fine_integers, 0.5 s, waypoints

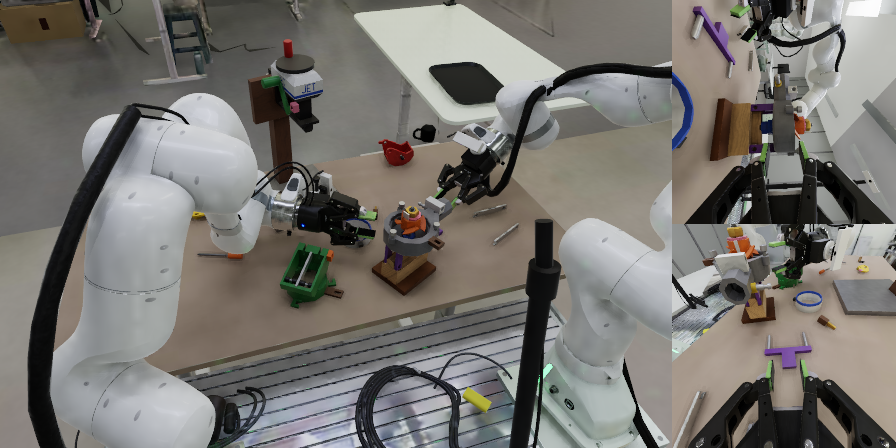R 458 -306 46, -32 80 -51, 93 36 -2, 44. L 343 -66 127, -52 -86 1, 1 1 100, 49. Camera -397 231 834, 72 -21 -66, -28 -96 0
45808,-30649,4620,-12446,-17968,-6788,4388,34270,-6616,12694,15208,-4215,-4302,4946

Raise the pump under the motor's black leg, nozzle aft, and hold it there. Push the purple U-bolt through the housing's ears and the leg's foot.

46482,-30396,3296,-11837,-18197,-6831,4403,34274,-6612,12718,15187,-4218,-4291,4938
